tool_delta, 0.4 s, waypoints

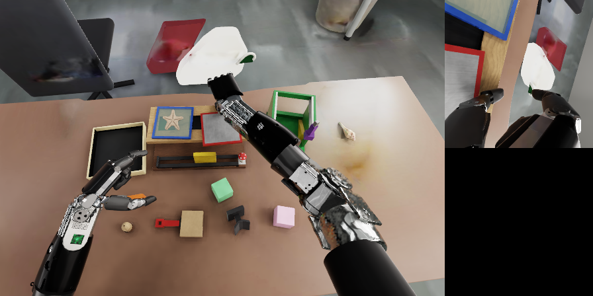R -23 539 465, -24 75 62, -28 -66 69, 40, tips 15 17 150, 1 78 146, -6 34 79, -21 38 75, -39 42 75. L -178 510 193, 87 32 38, -16 -54 83, 97, tips -46 -18 139, -36 102 134, -20 31 71, -5 35 68, 12 40 69. Camera 667, 0 89 46, 100 0 0

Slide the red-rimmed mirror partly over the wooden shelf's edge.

R507484485500501500498t500500500i500500500
